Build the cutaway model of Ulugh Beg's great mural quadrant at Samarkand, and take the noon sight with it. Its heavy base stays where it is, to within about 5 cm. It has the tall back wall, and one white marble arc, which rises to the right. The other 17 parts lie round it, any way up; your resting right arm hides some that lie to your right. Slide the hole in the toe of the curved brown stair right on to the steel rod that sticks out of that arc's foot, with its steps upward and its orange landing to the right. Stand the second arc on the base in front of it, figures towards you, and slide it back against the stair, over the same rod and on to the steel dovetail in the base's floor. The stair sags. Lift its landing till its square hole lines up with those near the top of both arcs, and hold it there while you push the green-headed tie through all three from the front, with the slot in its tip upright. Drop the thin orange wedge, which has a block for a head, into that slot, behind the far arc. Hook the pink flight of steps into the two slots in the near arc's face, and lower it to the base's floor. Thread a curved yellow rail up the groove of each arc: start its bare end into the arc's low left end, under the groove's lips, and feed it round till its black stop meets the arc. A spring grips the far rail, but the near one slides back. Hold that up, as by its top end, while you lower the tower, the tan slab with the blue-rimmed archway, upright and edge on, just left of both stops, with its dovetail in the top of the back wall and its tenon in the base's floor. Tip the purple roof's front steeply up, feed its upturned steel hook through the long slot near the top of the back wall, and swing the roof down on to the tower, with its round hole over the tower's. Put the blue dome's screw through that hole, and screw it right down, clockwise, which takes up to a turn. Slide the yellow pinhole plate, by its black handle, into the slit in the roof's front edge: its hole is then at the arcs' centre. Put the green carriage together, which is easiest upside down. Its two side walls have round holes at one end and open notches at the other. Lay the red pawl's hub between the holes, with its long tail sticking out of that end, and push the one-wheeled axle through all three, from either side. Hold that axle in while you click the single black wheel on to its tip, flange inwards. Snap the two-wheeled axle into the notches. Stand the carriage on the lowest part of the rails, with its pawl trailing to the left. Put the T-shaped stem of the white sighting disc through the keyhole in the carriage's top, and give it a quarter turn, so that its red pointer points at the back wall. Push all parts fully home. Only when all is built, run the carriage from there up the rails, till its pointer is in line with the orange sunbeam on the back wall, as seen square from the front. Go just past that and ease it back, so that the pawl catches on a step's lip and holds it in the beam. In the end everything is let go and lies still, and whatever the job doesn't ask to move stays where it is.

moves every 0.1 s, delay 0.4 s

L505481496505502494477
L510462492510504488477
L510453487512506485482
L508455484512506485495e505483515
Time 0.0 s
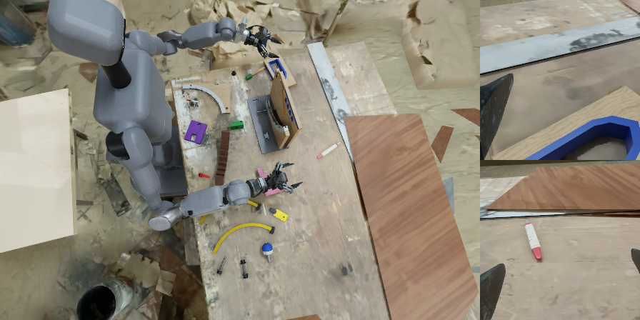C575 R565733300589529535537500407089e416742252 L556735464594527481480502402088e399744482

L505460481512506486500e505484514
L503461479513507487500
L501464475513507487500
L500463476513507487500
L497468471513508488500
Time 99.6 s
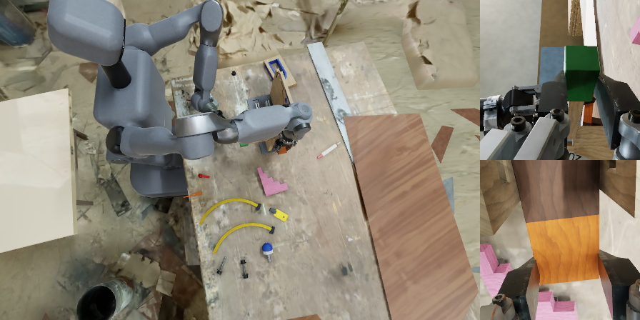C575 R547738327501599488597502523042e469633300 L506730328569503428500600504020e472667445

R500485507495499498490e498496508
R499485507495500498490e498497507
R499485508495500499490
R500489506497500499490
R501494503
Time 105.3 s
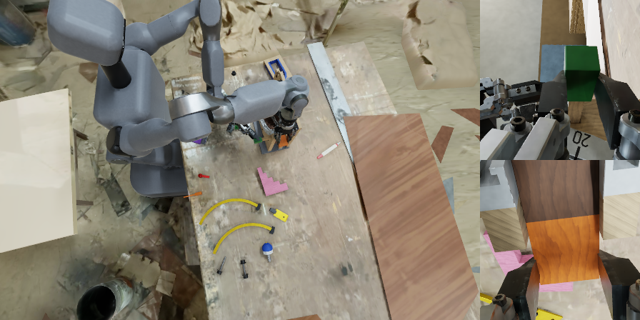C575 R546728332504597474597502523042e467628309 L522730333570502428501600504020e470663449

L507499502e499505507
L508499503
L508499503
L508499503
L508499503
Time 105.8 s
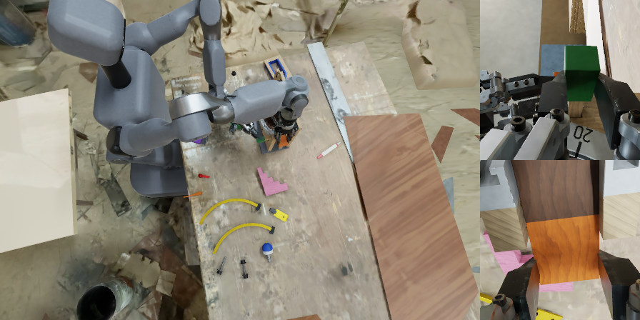C575 R546728332504597474597502523042e467628309 L525730333569502428501600504020e470664450

L507499502
L507499503
L508499503e499504506
L507499503e499505507
L509499503
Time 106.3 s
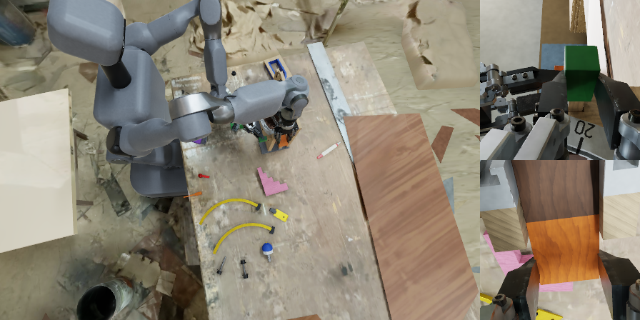C575 R546728332504597474597502523042e467628309 L528730334570502428500600503020e469664451

L510499503
L508499503
L507499503
L508499503
L507499503e499505505
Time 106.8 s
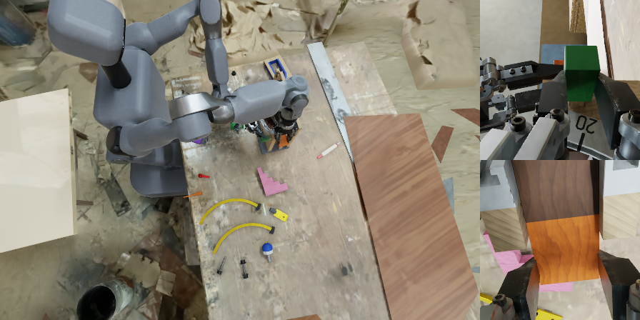C575 R546728332504597474597502523042e467628309 L531730334570502428501600504020e469665452

L505499502e499505505
L503499502
L502499502
L502499502
L502499501
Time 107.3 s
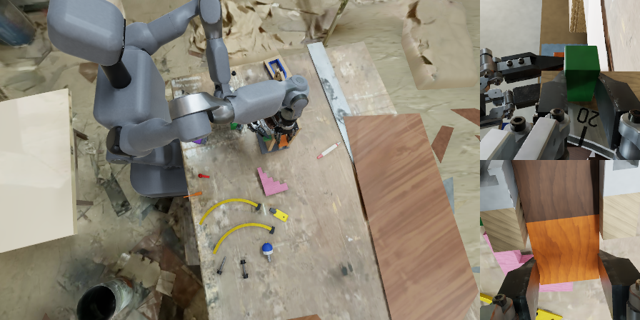C575 R546728332504597474597502523042e467628309 L533730335569502428501600504020e469666453

L502499501
L502499502
L502499502
L502499501
L502499501
L502499502
L502499502
L502499501
L502499501
L502499502
L502499502
L502499501
L502499501
L502499502
L502499502
L502499501
L502499501
L502499502
L502499502
L502499501
R500500500500500500514 L502499501
R500500500500500500508 L502499502
R500500500500500500507 L502499502
R497503500 L502499501
R496503500 L502499501
R496503500 L502499501
R497503500 L503499502
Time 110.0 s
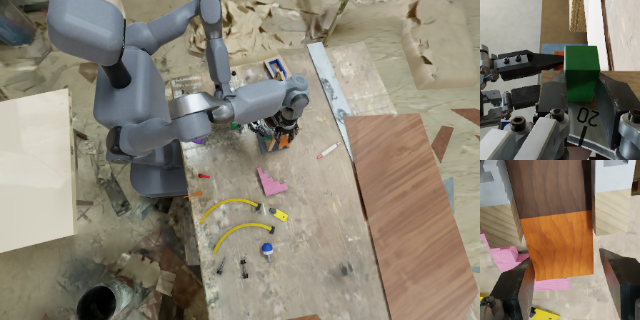C575 R547727332505597475597501523049e467628309 L533730335570502428501600504020e469666454

R498502500 L504499502
R498502500 L505499502
R497503500 L506499502
R497503500 L506499503
R500500500500500500500 L500500500500500500490
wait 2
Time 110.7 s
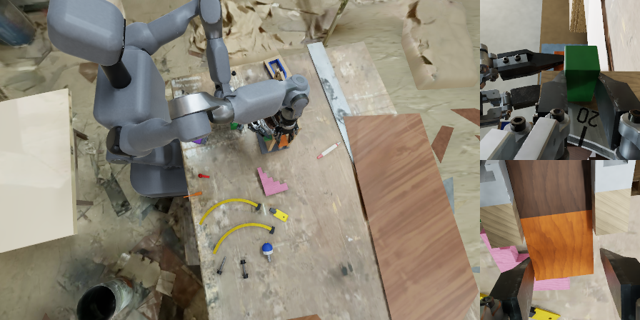C575 R547727332505597474597501523049e467628309 L533730335569502428500600503020e469666454

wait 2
R499501500500500500516 L501500500500500500516
R499501500500500500516 L501500500500500500516
R499501500500500501512 L500500500500500500514
L499500500500500500506
R498502500
R498502500
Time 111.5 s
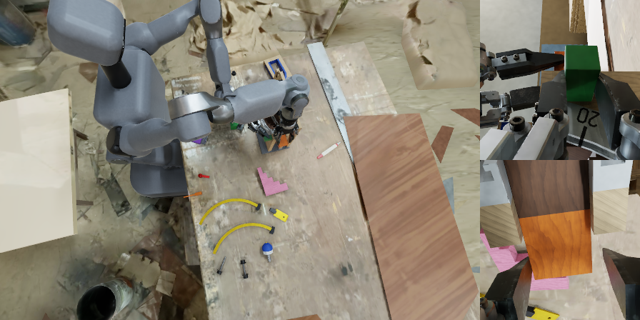C575 R547727332506597475597500523061e467628309 L533730335569502428501600503030e469666454

R498502500
R498502500
R498502500
R498502500
R499502500
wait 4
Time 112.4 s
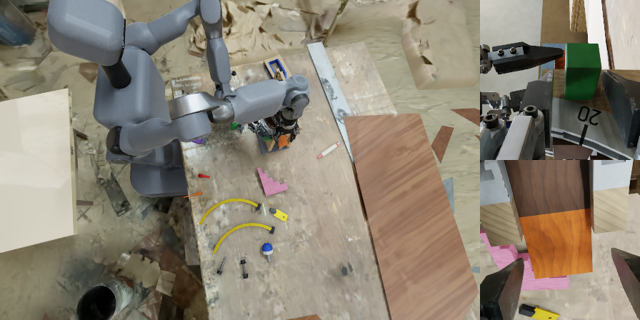C575 R547727332505597475597501523065e467628309 L533730335569502428501600503035e469666454

R499490503 L495500505
R498480506 L490500510
R489474501501504498500 L485502517
R479474496502508498500 L483502521
R482482494501506499500 L488502515
R480493489501507499500 L494501505
R472502483502510499500 L497498500
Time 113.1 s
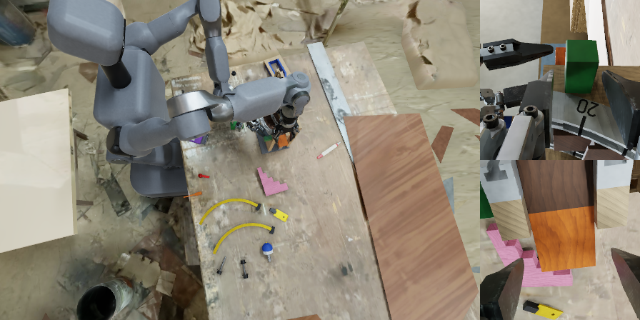C575 R545722332504597475598501520065e465626309 L530729339569502428501600503035e468666456

R468503479502512499500 L498498500
R468504478502513499500
R469506478502513499500
R472506479502512499500e477484491
R473507480502512499500e476483497
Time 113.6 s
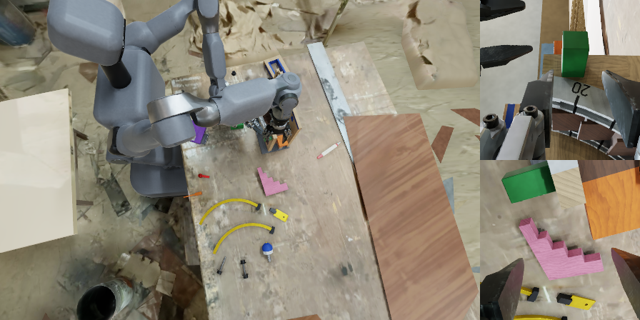C575 R533719327502597477600499504065e457618301 L526730342569502428500600503035e466665460

R473507474500514498500
R475508477500513499500
R474509479501512500500e481488497
R473510479502513499500e477483510
R476508476500512499500 Le501495495
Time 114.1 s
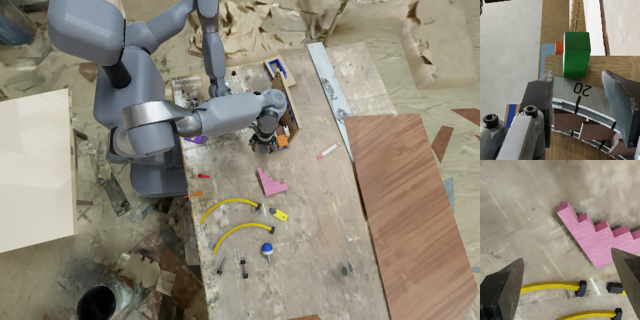C575 R519722317499598481598497480065e447612295 L526730342569502428500600503035e466665460

R475509476499513500500 Le501495495
R473512479500514500500e482488511
R475510479499512499500e484489513
R475510478499512499500
R472512479500514500500
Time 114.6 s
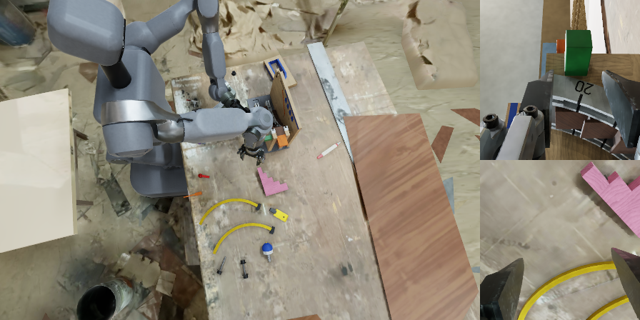C575 R508728309495599485591498459065e438607293 L526729342569502428501600503035e466664459

R473512481501513501500e489493508
R473512481500512501500
R472513480499513500500
R473513483500512500500e493495512
R472513484501513501500e495494519
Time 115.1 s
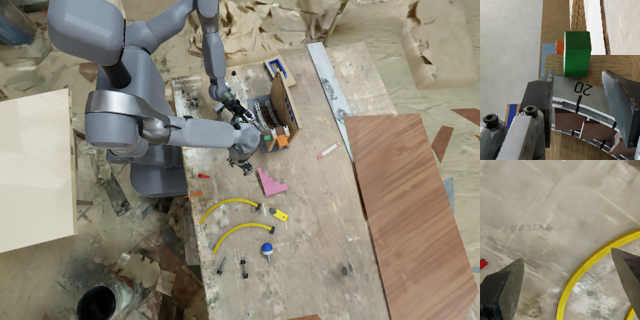C575 R495734300492599488579499439065e431603296 L526730342569502428501600503035e466664459

R470513480499514501500
R472513482499513501500
R471514486500512502500e499498508
R469515486500513502500e501499509
R469514485499512502500
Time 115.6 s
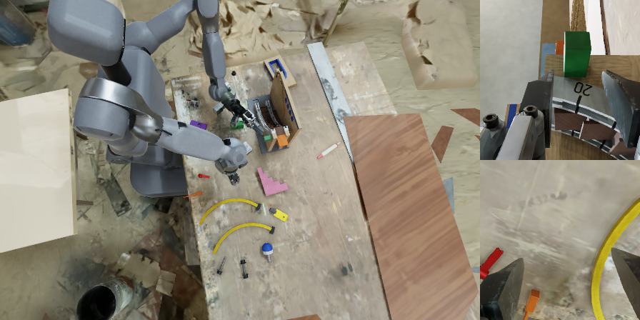C575 R483740292489599490563499422065e428601301 L526730342569502428501600503035e466664458

R468514487499513502500
R469514489499513502500
R470512490500512503500
R481508494500507502500
R485507495500506501500
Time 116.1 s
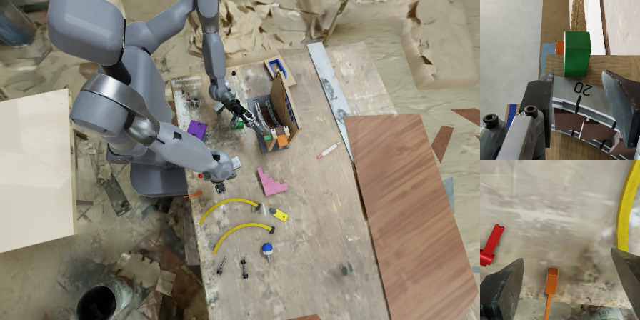C575 R470747286485599493544501410065e428601302 L526730342569502428501600503035e466664458

R484507496500506501500 Le501496496
R483506496499506502500e504501504 Le501496496
R486505497499504502500e504501505
R489504496499503501500
R491504497500503501500
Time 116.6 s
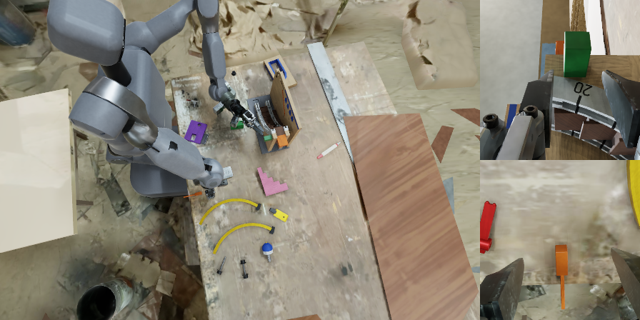C575 R461752283482598496530501405065e428601301 L526730342569502428500600503035e466663458

R492503498500503501500
R492503498500503501500
R492503498499503501500
R493503498
R496502498
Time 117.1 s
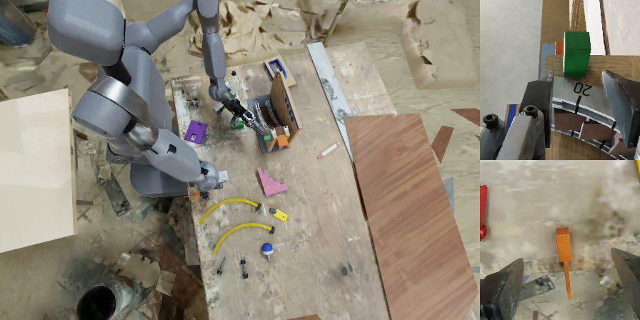C575 R456754282480598497524502403065e429601302 L526730342569502428501600503035e466663457

R498501499
hold
hold
R496514499500499502473
R492524499500498503473
